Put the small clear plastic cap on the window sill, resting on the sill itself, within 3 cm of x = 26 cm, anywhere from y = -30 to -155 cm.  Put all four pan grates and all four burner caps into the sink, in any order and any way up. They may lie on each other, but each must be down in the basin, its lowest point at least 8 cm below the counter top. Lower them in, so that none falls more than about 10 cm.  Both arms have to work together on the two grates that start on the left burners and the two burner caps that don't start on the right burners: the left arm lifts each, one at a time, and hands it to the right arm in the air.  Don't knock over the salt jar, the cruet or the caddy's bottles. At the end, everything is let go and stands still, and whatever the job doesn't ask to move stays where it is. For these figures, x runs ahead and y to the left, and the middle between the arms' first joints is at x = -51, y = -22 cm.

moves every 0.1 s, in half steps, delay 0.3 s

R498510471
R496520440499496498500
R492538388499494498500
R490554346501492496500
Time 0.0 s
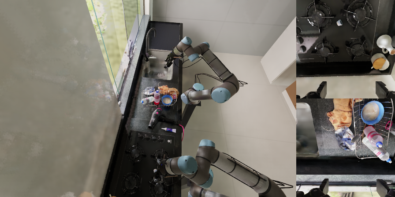C555 R534736514451587508486501401088 L500738290452587509482501402088

R488564311501490496500
R487572290501490496500
R487576278501488496500
R489578272501488496500
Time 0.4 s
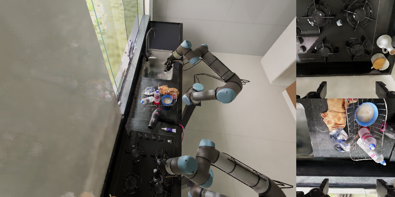C555 R533739502452587507488501401088 L500738290452587509482501402088

R488580269501488496500
R489580266501488496500
R489580266501488496500
R489580264501488496500
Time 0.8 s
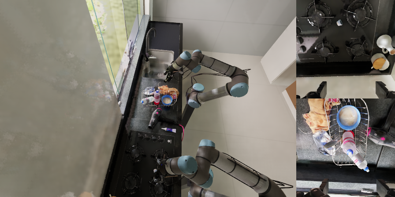C555 R531748477454588504493501400088 L500738290452587509482501402088

R489580264501488496500
R489582264501488496500
R489580264501488496500
R489580264501488496500
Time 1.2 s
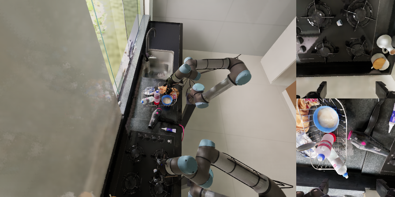C555 R529756452455589502497501400088 L500738290452587509482501402088

R489580264501488496460
R489580264501488496460
R489580264501488496460
R487580265498488494490
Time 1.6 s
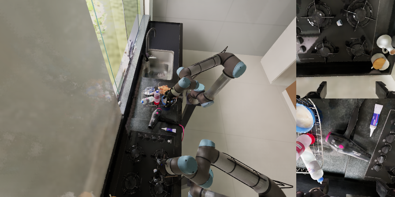C555 R527767421457590500503502400088 L500738290452587509482501402088

R487582265498488494462
R487582265498488494477
R487582265501488496491
R487582265501490496493
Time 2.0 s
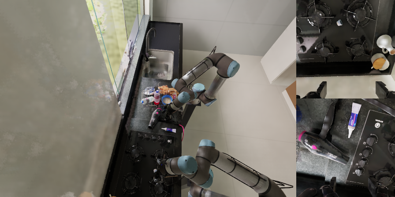C555 R525777393459591498508501400056 L500738290452587509482501402088

R487582265501490496500
R487582265501488496500
R489584266500488494500
R489584266500488494500
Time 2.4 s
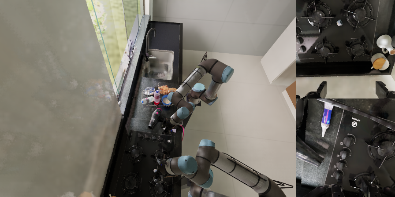C555 R523786365461592496513501401039 L500738290452587509482501402088

R485592272500488494500
R482600275500488494500
R473622297501490496500
R465642317501492496500
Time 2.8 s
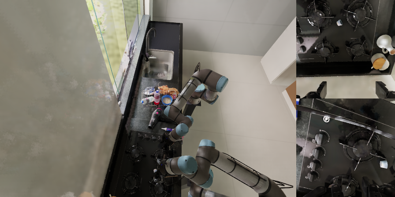C555 R521796337464593494518501402040 L500738290452587509482501402088

R462644363501494497500
R461638403
R471604442
R480568469
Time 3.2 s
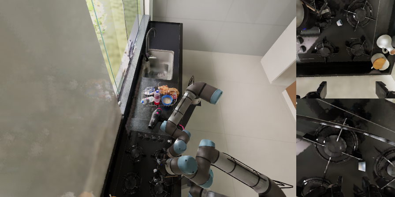C555 R518809312466594493522500402040 L500738290452587509482501402088

R490540482
R495520491
R498510494
R499506498
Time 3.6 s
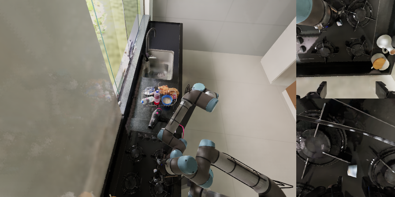C555 R514822303467594493523500403040 L500738290452587509482501402088

hold
hold
hold
hold
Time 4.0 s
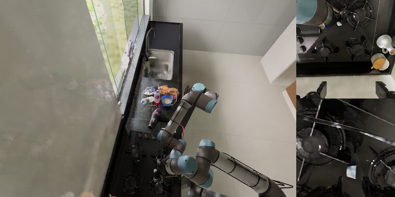C555 R514824302467594493523500403040 L500738290452587509482501402088

hold
R495520498
R488540496
R481560494
R475574494
R472574493
R473570495
R477556495
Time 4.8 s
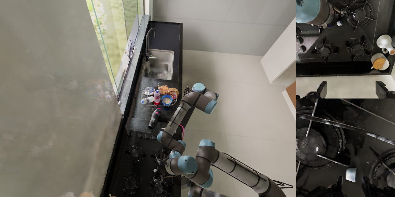C555 R514827302467594493524501403040 L500738290452587509482501402088

R480544497
R487528498
R489516500
R494506500500500500460
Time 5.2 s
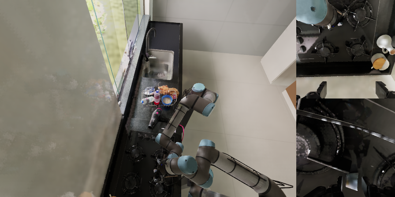C555 R511836301467594493524501403040 L500738290452587509482501402088

R494502500500500500460
R496498501500500500460
R496498501
R496496501500500500470
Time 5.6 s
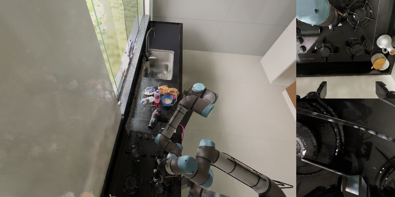C555 R510839301467594493524501403040 L500738290452587509482501402088

R498496501500500500477
R498472501500500500477
R500446500500500500477
R500406500
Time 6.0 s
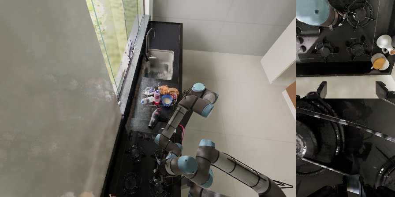C555 R509839301467594492524501403023 L500738290452587509482501402088

R499370498
R500364500
R500368500
R500402500
R500432500
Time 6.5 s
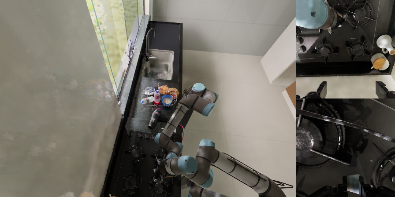C555 R509831301467594493524501403023 L500738290452587509482501402088

R500460500
R500476500
R500484500
R500488500
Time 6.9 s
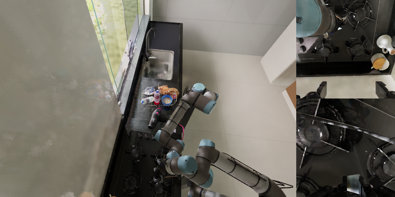C555 R509819301467594493524501403023 L500738290452587509482501402088

R500492500
R500494500
hold
hold
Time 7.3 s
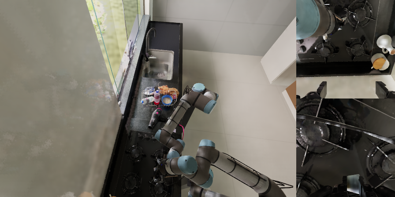C555 R509817301467594493524501403023 L500738290452587509482501402088

hold
hold
hold
hold
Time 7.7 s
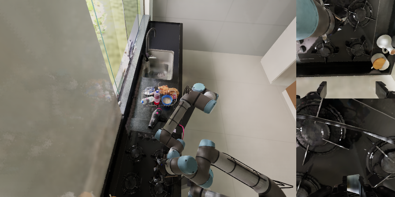C555 R509816301467594492524501403023 L500738290452587509482501402088

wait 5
R492494531
R483486559
R467468611
R454450652
R445440685
R440434708
R438430719
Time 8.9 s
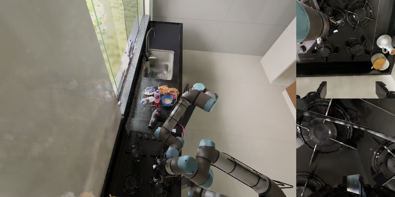C555 R507815307467594493524501403023 L500738290452587509482501402088

R435430725
R435428729
R435430729
R435430729
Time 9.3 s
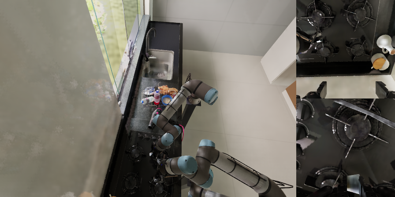C555 R501809327467594493524501403023 L500738290452587509482501402088

R435430729
R435430729
R433430730
R431436730498502501490
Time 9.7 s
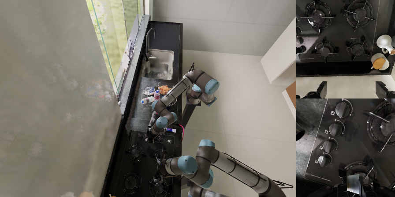C555 R491800358467594493524501403023 L500738290452587509482501402088

R429440731498506501490
R425448730498508501490
R421454732500512500490
R416464729500514500490
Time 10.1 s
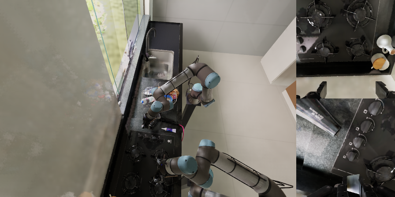C555 R484793382467594492523500403023 L500738290452587509482501402088

R412470731500518500490
R407480728500522500490
R403488728500524500490
R398494727500528500490
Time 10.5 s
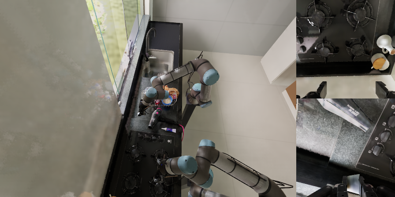C555 R473787414466594494519500402023 L500738290452587509482501402088

R394500727500530500490
R391508725500532500490
R390512724500532500490
R392522717500532500490
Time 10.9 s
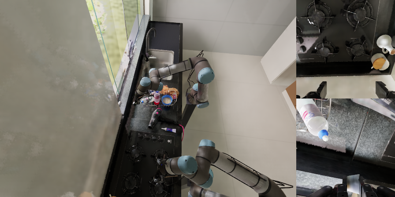C555 R461785441466594497509500400023 L500738290452587509482501402088

R396532709500530500490
R404556685500524500490
R413578662500520500490
R425602630500514500490
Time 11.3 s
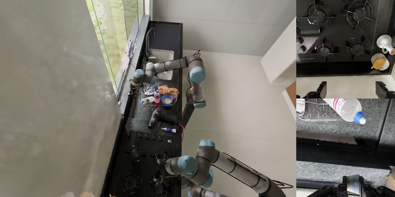C555 R448786467466594501496500400023 L500738290452587509482501402088

R437620603500508500490
R454616574
R467606550
R479584531
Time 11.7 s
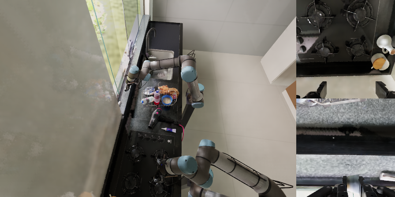C555 R438795487466594504487500401023 L500738290452587509482501402088

R489568517
R494546508
R497528503
R498516501
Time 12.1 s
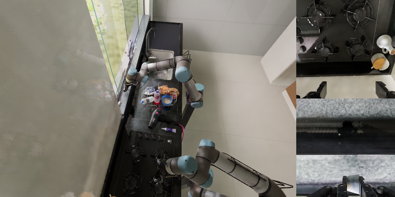C555 R433807495466594505485500401023 L500738290452587509482501402088

R500508500
R500504500500500500531
R500504500500500500531
R500502500500500500531
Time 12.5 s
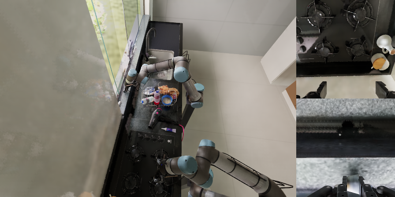C555 R432812495466594505485500401023 L500738290452587509482501402088

R500502500500500500531
R500500500500500500528
R500500500500500500512
hold
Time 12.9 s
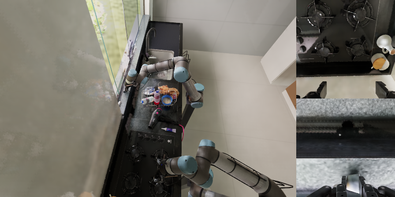C555 R432812495466594505485500401034 L500738290452587509482501402088

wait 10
R510470499
R522442496
R546398473
R565366451
R585370404
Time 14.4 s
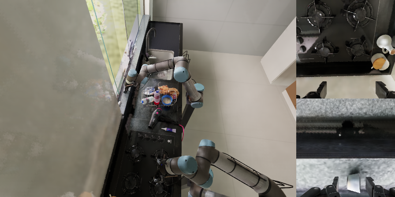C555 R433812495466594505485500401054 L500738290452587509482501402088

R597384361
R605408329
R608426309
R613444299497506499500
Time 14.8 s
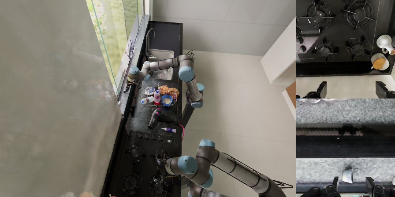C555 R439798490466594505485500401054 L500738290452587509482501402088

R617454293495512498500
R621468291492522494500
R626476292488530491500
R628488293483540489500
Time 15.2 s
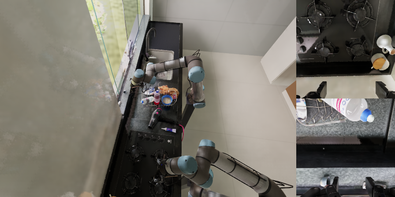C555 R452789468467594505485500401054 L500738290452587509482501402088

R633496294480548486500
R636504297477558483500
R638512298474564482500
R639518300471570478500
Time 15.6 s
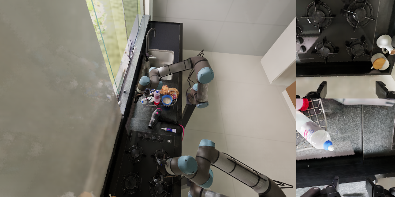C555 R466786443470595504473496404054 L500738290452587509482501402088

R641522299471574478500
R641524299469576477534
R641524299469578477534
R641528299468578475534
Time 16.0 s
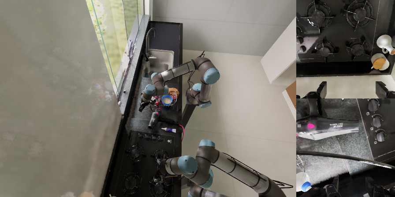C555 R482788419478598500449489415054 L500738290452587509482501402088

R641530299468580475534
R641530299468580475524
R642530301468580475509
R641532299468580475500
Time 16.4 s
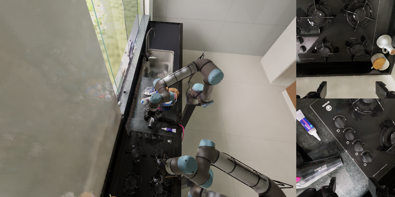C555 R499791395486599493424485437071 L500738290452587509482501402088

R641532299468578475500
R639540300468578475500
R635550301468576475500
R620576311471568478500
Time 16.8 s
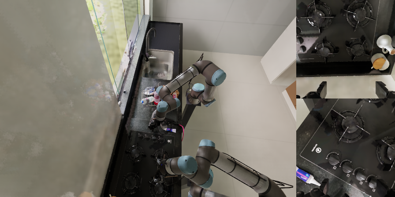C555 R515794371492598483406487468087 L500738290452587509482501402088

R604600321474560482500
R576612356482544485500
R551616386488530489500
R531588427494516494500
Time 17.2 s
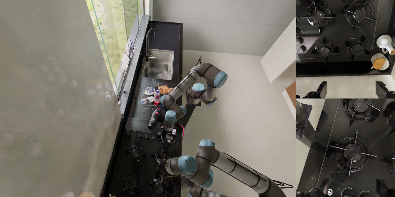C555 R531800347494596472400494500087 L500738290452587509482501402088

R516560456497508497500
R509534478
R504516488
R502508493
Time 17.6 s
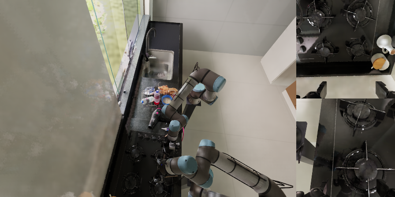C555 R538812333494594467401499515087 L500738290452587509482501402088

R501504496
R501500497
hold
hold
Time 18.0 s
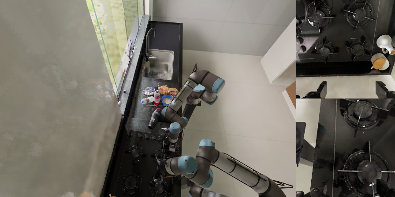C555 R539816331495594467401500516087 L500738290452587509482501402088

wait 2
R501522491
R502544480500502500500
R500570470
R500590464
R499592466
R498588469
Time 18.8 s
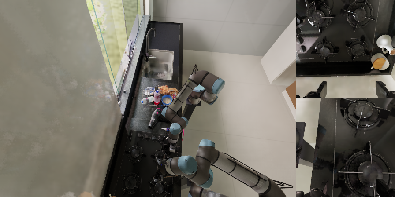C555 R539818329494594467401500516087 L500738290452587509482501402088

R498570475
R498554482
R498534488
R500520494
